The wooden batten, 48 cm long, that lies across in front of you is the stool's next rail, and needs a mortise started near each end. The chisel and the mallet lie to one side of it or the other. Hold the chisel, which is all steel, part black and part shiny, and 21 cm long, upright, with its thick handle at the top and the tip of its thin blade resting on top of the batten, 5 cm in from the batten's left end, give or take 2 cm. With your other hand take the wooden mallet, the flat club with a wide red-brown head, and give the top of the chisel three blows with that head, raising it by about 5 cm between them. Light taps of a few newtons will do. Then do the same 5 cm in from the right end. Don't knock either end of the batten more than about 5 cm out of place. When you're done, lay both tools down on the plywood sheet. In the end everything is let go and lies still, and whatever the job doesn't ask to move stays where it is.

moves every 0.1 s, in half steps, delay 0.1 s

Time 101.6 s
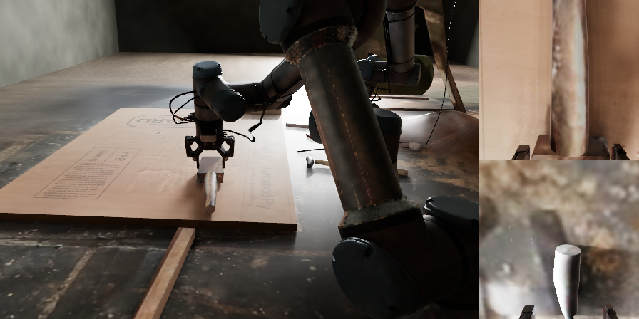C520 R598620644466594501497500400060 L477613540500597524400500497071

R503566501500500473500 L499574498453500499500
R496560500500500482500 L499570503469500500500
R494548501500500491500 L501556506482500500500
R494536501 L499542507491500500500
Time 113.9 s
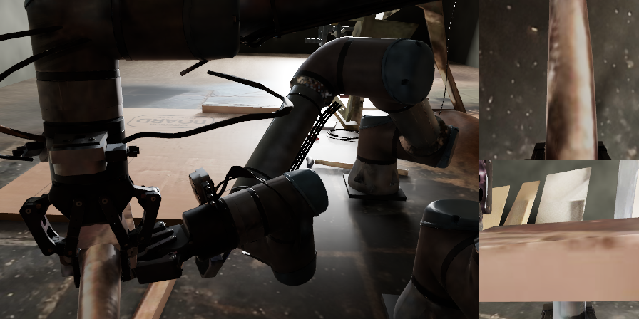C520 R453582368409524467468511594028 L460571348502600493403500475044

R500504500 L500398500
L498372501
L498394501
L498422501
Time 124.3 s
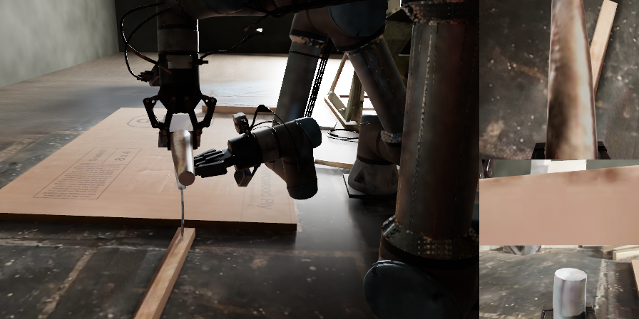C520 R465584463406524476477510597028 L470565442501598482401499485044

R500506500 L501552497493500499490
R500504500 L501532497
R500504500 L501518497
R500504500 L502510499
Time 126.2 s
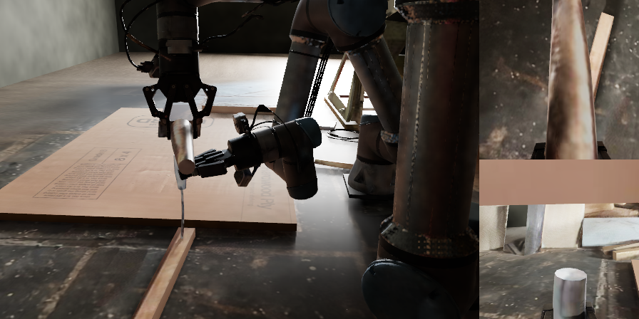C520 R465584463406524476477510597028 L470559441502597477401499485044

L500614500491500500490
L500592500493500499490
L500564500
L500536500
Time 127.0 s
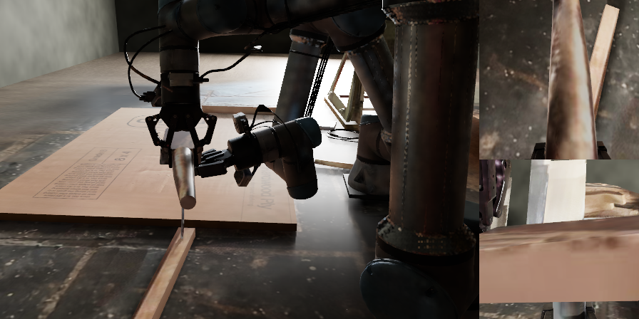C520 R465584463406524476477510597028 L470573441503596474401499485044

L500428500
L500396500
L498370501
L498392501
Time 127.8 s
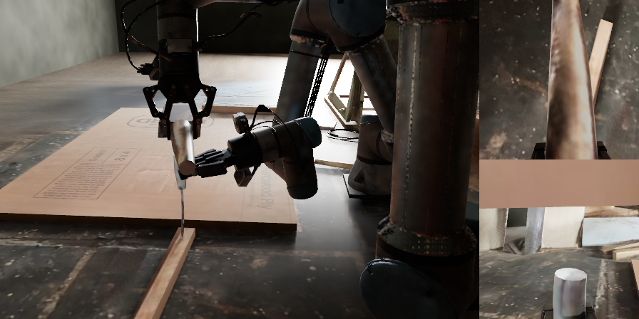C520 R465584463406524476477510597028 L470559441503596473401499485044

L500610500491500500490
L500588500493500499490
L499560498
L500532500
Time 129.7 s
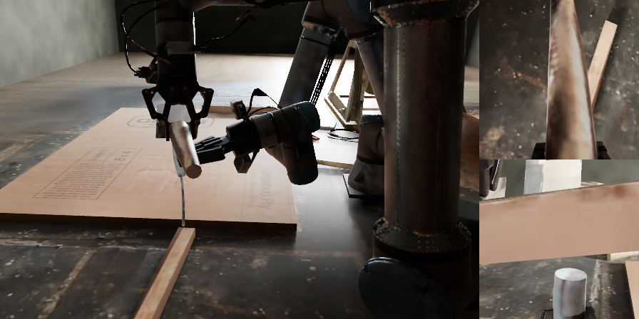C520 R464577468407529478480510598028 L468559447505595471403498477044

R484486712504542442490 L459462640508442503490
R484504721501544436490 L456484648508440503490
R487516726498546434490 L453502651507440501490
R488522728493548434490 L454516653505438502490
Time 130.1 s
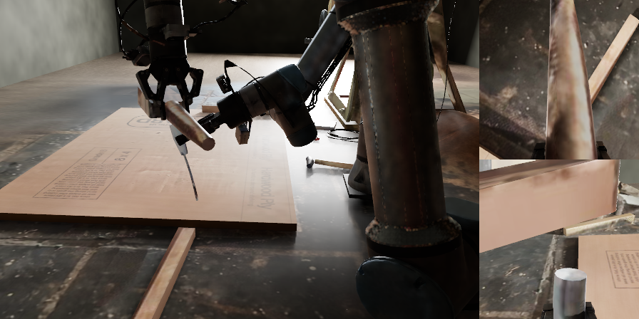C520 R461574492413550494499510600028 L464553463510596475411497454044

R490522729491550433490 L453526651504438500490
R497524728486550433490 L455534650504438500490
R506526728483552435490 L456544648504438498490
R512526727481552436490 L457552645504438498490
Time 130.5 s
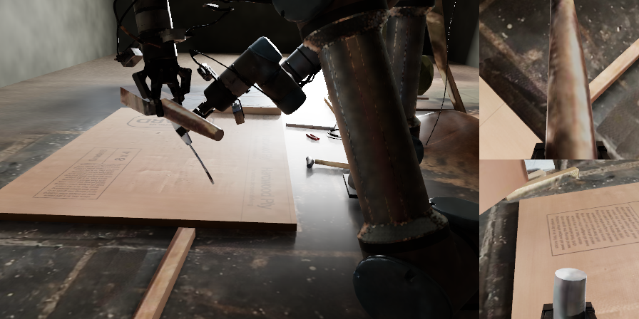C520 R459577520431572508522510597028 L458556481515597480426498433044

R523528726476552436490 L459564640501440497490
R531528724475552437490 L460574634501440497490
R542530721471554438490 L464588624500440496490
R552532718468554440490 L467600616500440496490
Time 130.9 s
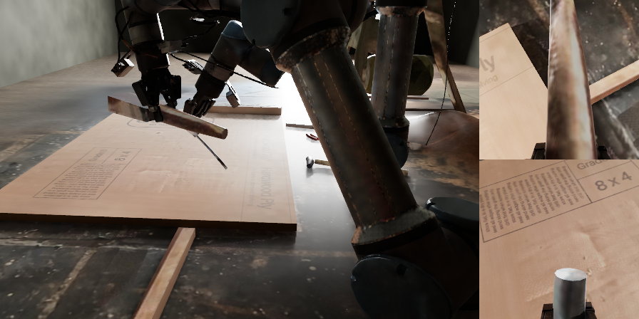C520 R460581547455588514545509589028 L453564497521597485445499416044

R560534716464554442490 L471614602499438494490
R565534713462556443490 L474624590497438495490
R567538713459556445490 L479634573496438493490
R568540710456556448490 L482642558495440491490
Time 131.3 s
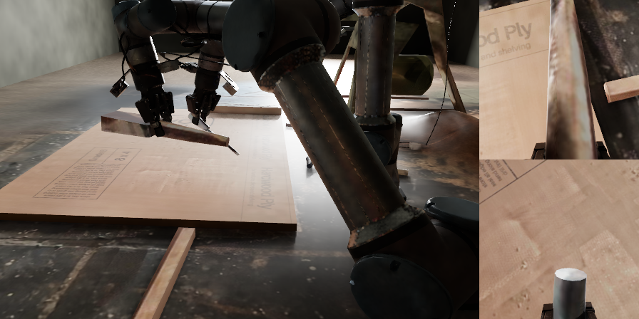C520 R466586574481598508566507575028 L449578510526596490468499405044

R566558702454556449490 L486648543496450493490
R565576696453558452490 L490652530496462493490
R557610671463546463490 L496656518497476495490
R551640649473534473490 L496656511498486496490
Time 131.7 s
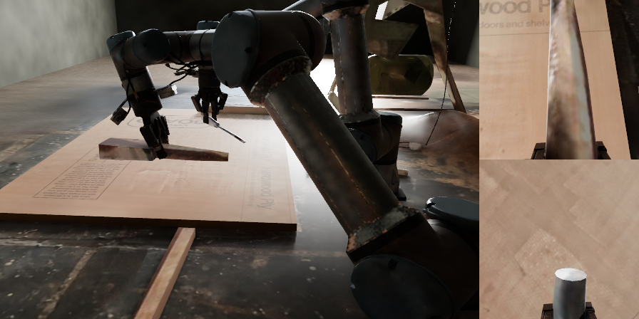C520 R474593598503600491582503557028 L447596516530595495489498401044

R537654609483522484490 L498646505499492498490
R526660574491512491490 L499634503
R515640544496506496490 L500610500
R509622522 L500590500
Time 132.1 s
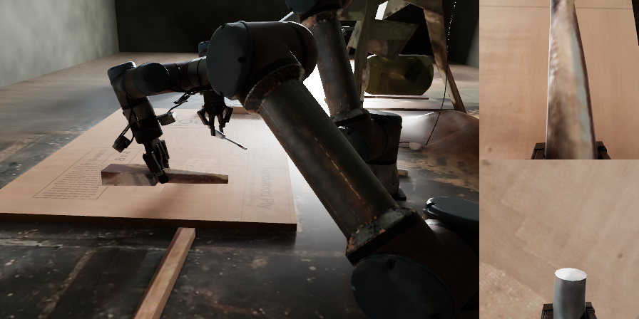C520 R478610613510598482588500547028 L447614517532595495493497400044

R507592510 L500566500
R504570504 L500548500
R504544503 L498530501
R503526501 L498516501
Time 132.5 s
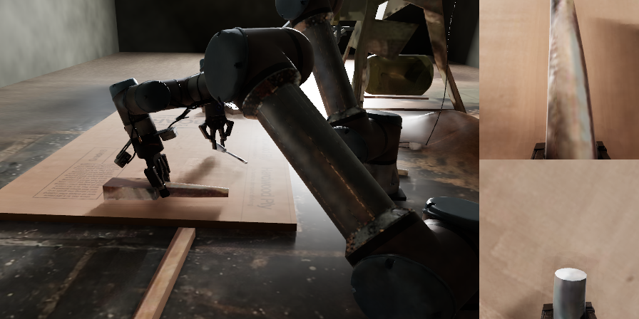C520 R479622615510598481589500546028 L447623517532595495494497400044

R503514501 L498508501
R502506499
hold
hold
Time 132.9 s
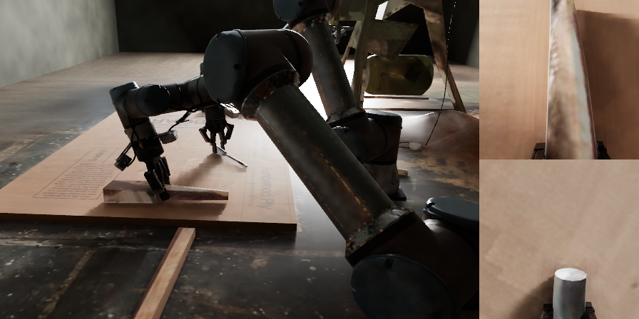C520 R479625615510598481589500546028 L447625517532595495494497400044

R502500499500500500532 L501498502502500499527
R502498499500500500531 L500498500502500499527
R502498499500500500532 L500498500500500500527
R502498499500500500532 L500498500500500500527
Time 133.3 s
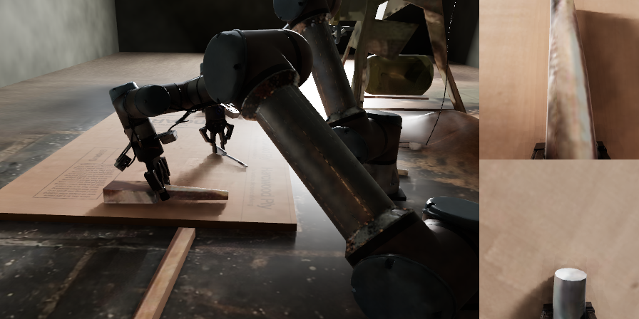C520 R479625615510598481589500546029 L447625517532595496494498400045

R502478499500500500530 L500478500500500500524
R500458500500500500516 L500458500500500500505
R500414500 L500412500
R498374501 L499370503
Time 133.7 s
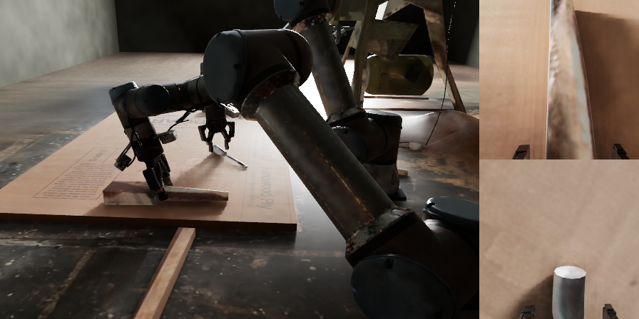C520 R480624615510598481589500546060 L447623517532595496494497400071

R498356501 L498352501
R500348500 L500348500
R500372500 L500370500
R502396499 L500394500
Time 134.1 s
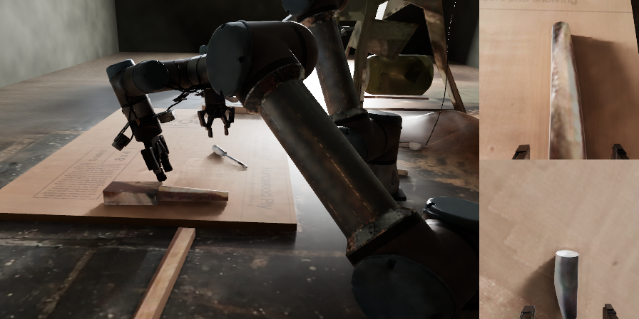C520 R479608615510598481589500546060 L447608517532595496494498400071

R502428499 L500428500
R502454499 L500454500
R500474500 L500472500
R500484500 L500482500
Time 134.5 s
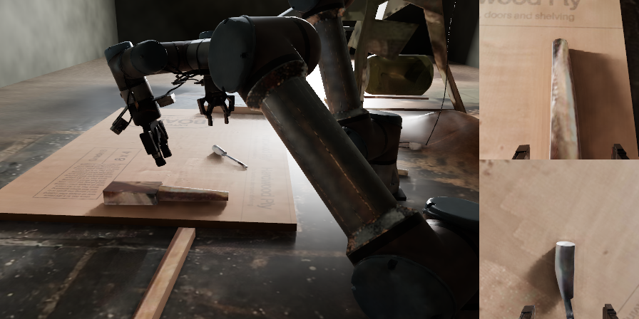C520 R479599615510598481589500546060 L447599517532595496494498400071

R500490500 L500488500
R500492500 L500494500
R500494500
R500494500
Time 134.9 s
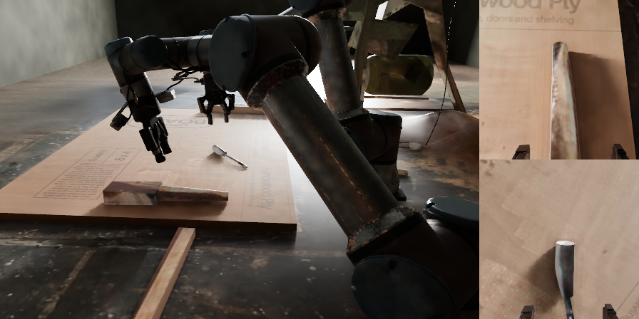C520 R479598615510598481589500546060 L447596517532595496494498400071

R500494500 L500504500
R500496500 L500506500
L500506500
L500506500
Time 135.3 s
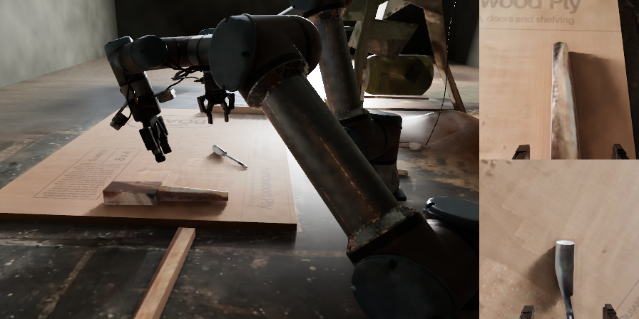C520 R479597615510598481589500546060 L447596517532595496494498400071

L500504500
L500504500
hold
hold
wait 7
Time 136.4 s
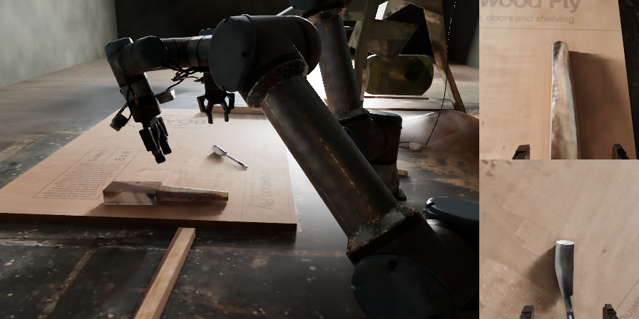C520 R479597615510598481589500546060 L447597517532595496494498400071

hold
hold
hold
hold
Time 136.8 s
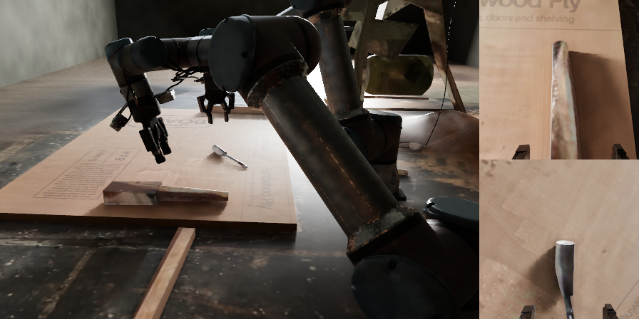C520 R479597615510598481589500546060 L447597517532595496494498400071

hold
hold
hold
hold
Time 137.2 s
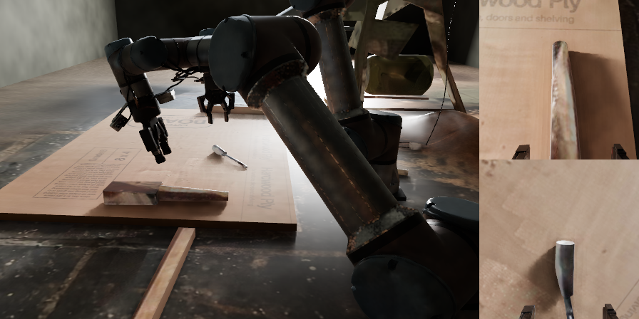C520 R479597615510598481589500546060 L447597517532595496494498400071

hold
hold
hold
hold
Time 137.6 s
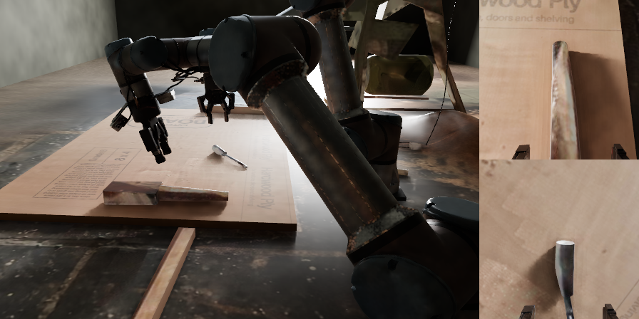C520 R479597615510598481589500546060 L447597517532595496494498400071

done
